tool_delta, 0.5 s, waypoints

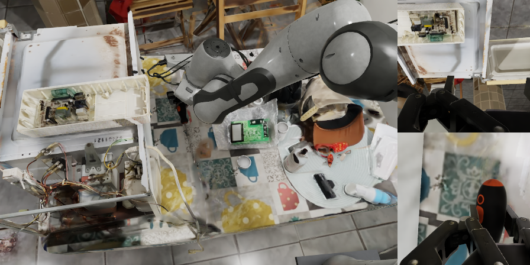R -31 849 539, -28 95 11, 93 24 29, 37. L -416 322 251, -3 87 49, -100 2 -9, 89. Camera 904, 4 89 45, 100 -4 0

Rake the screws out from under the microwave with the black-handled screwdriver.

R559539500490511547463
